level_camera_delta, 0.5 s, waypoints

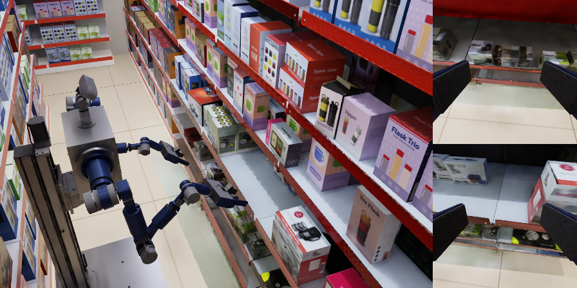R 105 1189 1302, 76 54 36, 45 -3 -89, 86. L -198 1402 1880, 68 66 31, 42 0 -91, 86. Base. Camera 1442, 0 56 83, 100 0 0

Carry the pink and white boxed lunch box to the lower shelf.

R462318521518511481500 L500500500
